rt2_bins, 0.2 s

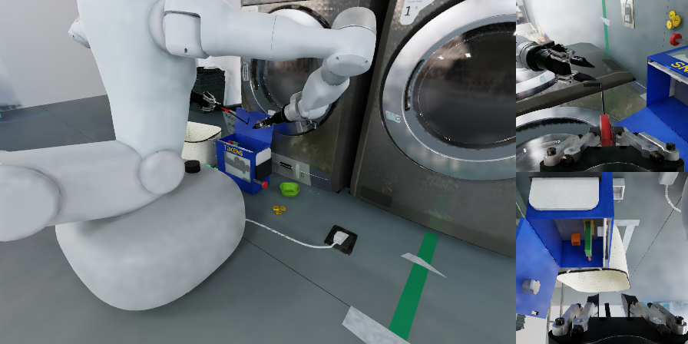R 407 -59 366, 0 88 -47, -100 0 0, 28. L 396 121 414, 43 -85 -30, 8 37 -92, 12. Camera -395 -740 728, 67 56 -49, 64 -77 0

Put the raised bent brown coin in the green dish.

0 127 141 108 128 128 128 182 130 139 127 173 150 124 255
